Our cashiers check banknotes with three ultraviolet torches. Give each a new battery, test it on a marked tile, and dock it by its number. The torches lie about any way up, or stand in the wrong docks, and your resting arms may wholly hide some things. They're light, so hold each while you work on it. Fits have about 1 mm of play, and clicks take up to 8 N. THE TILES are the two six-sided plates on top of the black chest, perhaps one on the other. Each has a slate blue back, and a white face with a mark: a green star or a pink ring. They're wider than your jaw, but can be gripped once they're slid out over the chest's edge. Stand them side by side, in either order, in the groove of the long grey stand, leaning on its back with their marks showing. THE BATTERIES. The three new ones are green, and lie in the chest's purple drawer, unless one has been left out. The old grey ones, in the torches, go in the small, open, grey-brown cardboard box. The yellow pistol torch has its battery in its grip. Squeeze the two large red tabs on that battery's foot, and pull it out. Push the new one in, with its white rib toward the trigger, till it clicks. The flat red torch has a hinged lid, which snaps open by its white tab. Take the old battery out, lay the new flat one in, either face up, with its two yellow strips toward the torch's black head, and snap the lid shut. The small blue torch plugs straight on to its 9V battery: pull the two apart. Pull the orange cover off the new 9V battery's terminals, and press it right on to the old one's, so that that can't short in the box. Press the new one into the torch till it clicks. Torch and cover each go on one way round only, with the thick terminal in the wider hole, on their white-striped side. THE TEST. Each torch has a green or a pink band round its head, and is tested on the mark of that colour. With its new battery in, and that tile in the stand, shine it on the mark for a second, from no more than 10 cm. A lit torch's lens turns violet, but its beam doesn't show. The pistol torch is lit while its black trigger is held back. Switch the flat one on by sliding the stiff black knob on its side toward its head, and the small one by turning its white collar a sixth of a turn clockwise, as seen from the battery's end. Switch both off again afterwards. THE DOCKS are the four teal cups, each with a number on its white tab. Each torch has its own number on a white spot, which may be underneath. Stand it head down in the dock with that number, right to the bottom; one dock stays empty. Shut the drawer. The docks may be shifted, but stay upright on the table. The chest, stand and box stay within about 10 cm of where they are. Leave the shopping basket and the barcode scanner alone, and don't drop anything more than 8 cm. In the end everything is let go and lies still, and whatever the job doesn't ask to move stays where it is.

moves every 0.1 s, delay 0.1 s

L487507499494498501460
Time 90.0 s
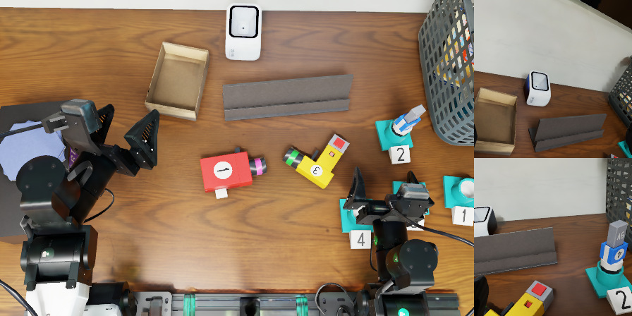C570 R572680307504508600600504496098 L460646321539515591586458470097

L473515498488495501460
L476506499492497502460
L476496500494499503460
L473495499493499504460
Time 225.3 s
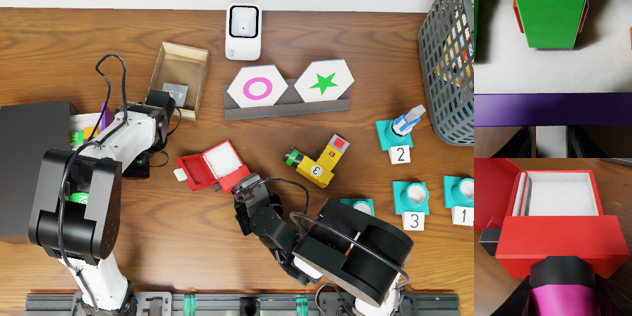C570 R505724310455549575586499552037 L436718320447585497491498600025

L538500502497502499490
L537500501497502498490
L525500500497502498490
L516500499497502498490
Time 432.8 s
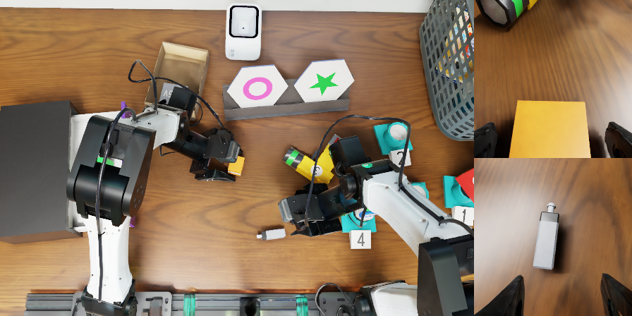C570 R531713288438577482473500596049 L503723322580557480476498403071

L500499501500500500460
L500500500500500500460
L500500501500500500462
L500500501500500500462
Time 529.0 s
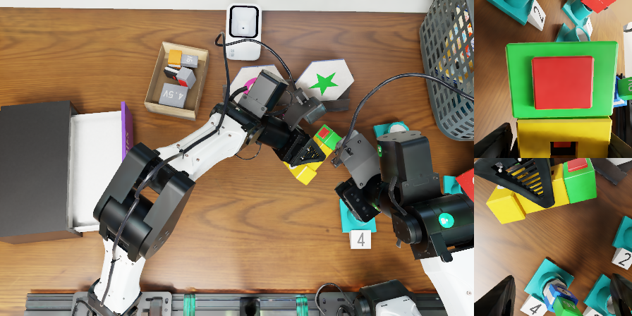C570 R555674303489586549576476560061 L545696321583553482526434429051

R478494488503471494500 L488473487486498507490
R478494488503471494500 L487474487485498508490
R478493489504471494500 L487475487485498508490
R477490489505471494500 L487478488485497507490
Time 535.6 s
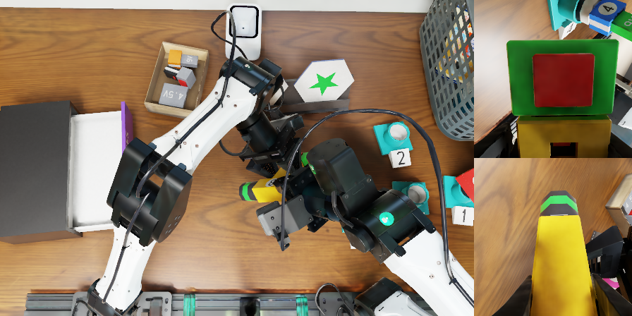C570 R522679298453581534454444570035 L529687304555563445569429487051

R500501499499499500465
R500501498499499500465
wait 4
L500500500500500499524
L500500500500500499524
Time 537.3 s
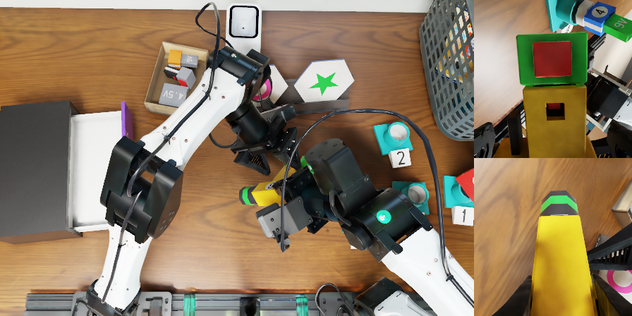C570 R522681297453583531453447570036 L525683308558562448567427487074

R500496501 L467497518510487511500
R500497502 L464508514508482516500
R512491504498507497490 L465518510504480520500
R525485506495513494490 L465521508502478522500
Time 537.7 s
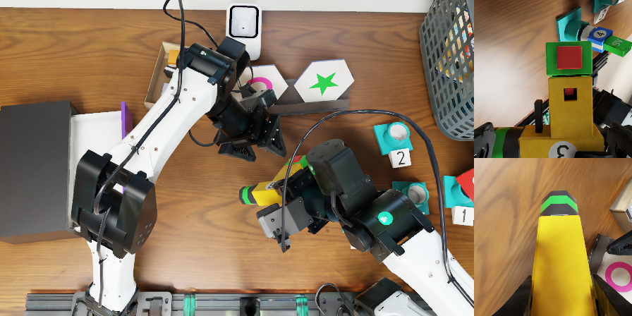C570 R523680296453583532453446570036 L517680313562570465571431487074

R534480510494519492490 L464522511502476522500
R537480514494522491490 L463521512502475522500
R539483514492523490490 L462521512502475523460
R540486514491523489490 L462521512503475523460
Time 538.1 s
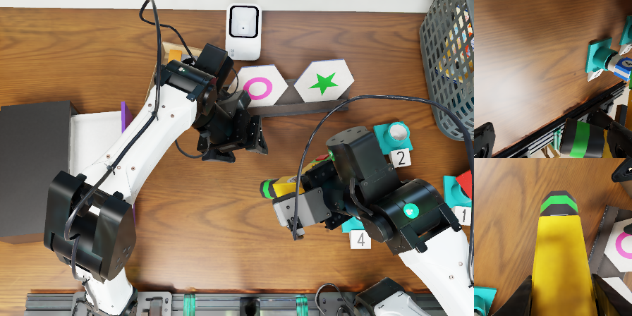C570 R533673298464588533462455581036 L508685316556581481583444501063

R541488514491523489490 L461522512503475522460
R541489513491523488490 L460521513503474522472
R542492512491523488490 L460521514504474522485
R542495512491523488490 L460520514504474522500
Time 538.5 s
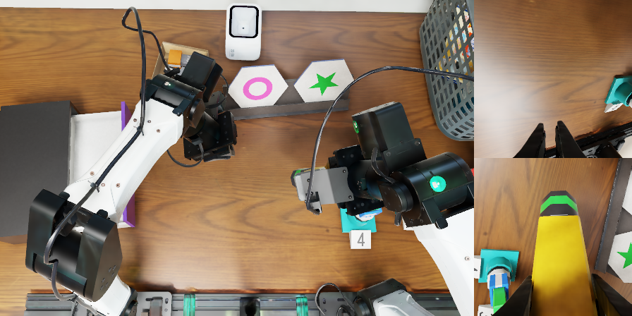C570 R545666301480593530478466592036 L499689318544590496589457518007

R544499511491523487490 L459520513505474522500
R544502510490523487490 L458519514505474522500
R545507509489523487490 L456518513505473523500
R545509509489523486490 L456518514505473523500
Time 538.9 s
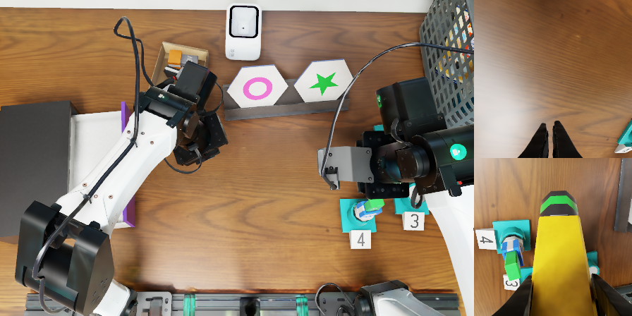C570 R557664304495597524497476597036 L490694321529595508588470536005

R545513507488523486490 L456517514506473523500
R546515506488523486490 L456516514507473522500
R547518505488523486490 L455515513507473522500
R547519504488523485490 L454514513507473522500
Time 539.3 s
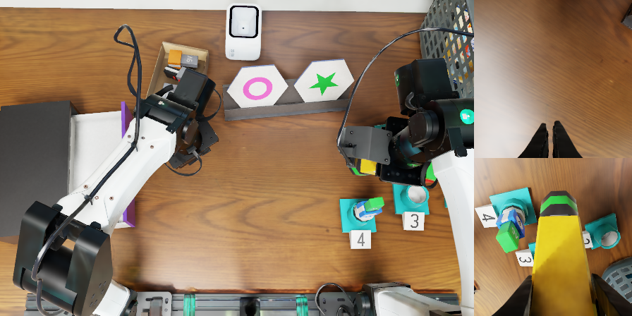C570 R569667308509599514518485597036 L481698324510598517582483555005

R547521503487523485490 L454514513507473523500
R547521503487523485490 L454515513507473523500
R548521501486522485490 L454517512506473524500
R548521500486521486490 L453520511505473524500
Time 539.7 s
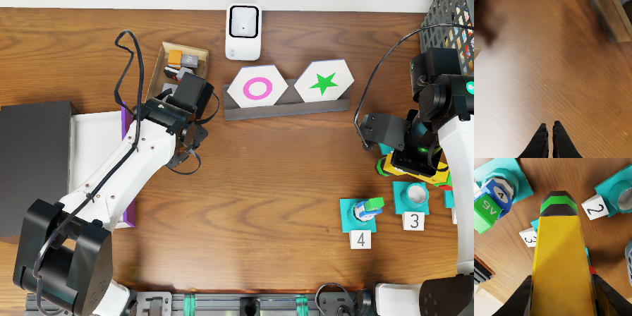C570 R582673311520598500539492592036 L471700327490597524569490572005

R545523496486515489490 L454521510505474524500
R541524492485509493490 L454519510506474524500
R529517492488504495490 L452517509506475524500
R517511493491500496490 L451515509506475524500
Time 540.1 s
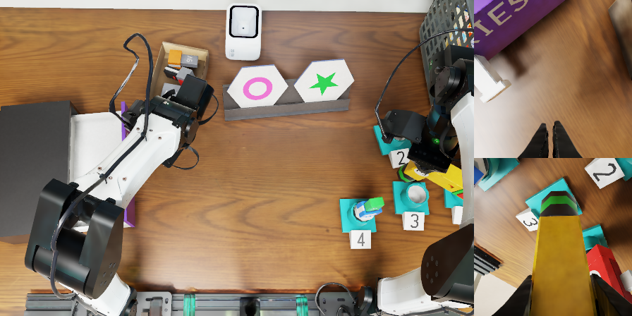C570 R593679311524596487553498585036 L463705329471593523554496584005

R509507494493498496490 L451511506505481520500
R508505494494499496490 L452506504504487516500
R508505493494499496490 L450503501503493512500
R508505493494499496490 L448502497500496510500
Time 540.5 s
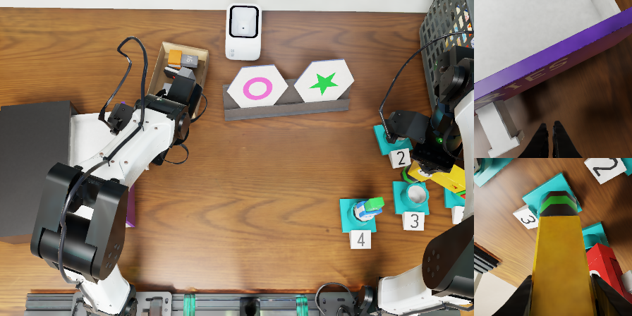C570 R596681311524596485553500585036 L449709331454587519535497594005

R507505493494499496490 L447498495499499509500
R505505494494500497490 L447495496499501509500
R502505494495500498490 L456496494498502509500
R501504495 L455497493496502509500
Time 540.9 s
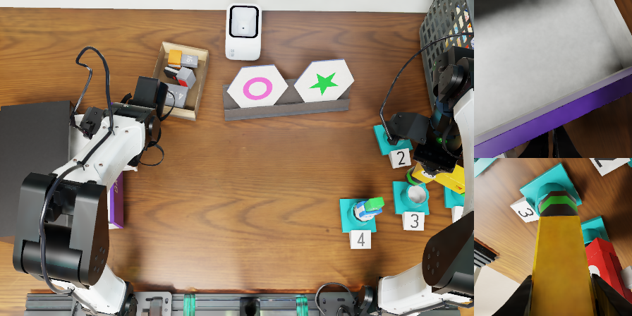C570 R597681311527595482552501585036 L435710331453586520531495595005

R499502497 L453498493496502509500
L458498494496501508500
L463498493496501508500
L467499494496502507500
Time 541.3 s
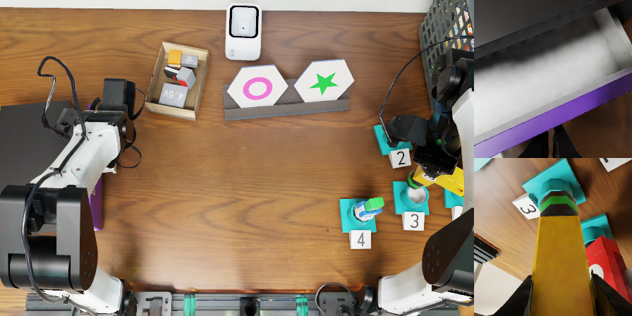C570 R598682310528594480552502585036 L425709330452585520531495595005

L468499494496501507500
L470499493496500507500
L473499493496500507500
L474499494497500506500
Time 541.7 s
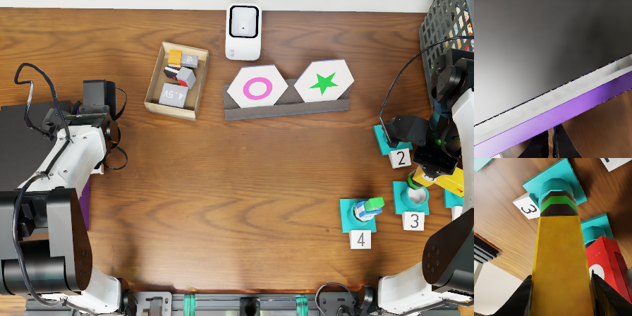C570 R598682310528594480552502585036 L417709329452585521533496594005

L479499494497500506500
L485499494497500506500
L489499495497499506500
L490499495497499506500
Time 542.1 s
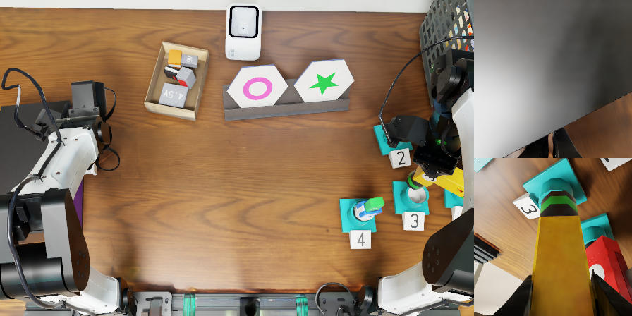C570 R598682309528594480553502585036 L414709329452585521534496594005

L490499495497498506500
L490499495497498506500
L498492496497498506500
L507485497497498506500
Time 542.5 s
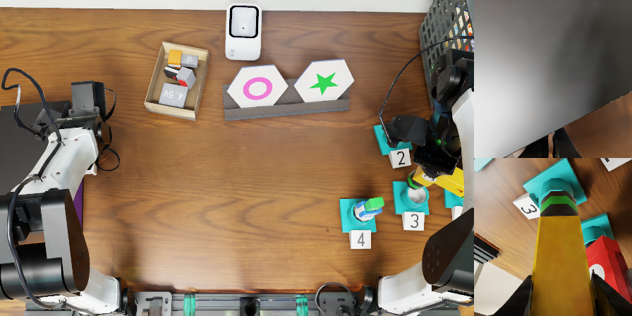C570 R598682309528594480553502585035 L414709329452585521535497594005

L513479501499498505534
L516473510504498504534
L516472513506498503516
L511479511506497502500
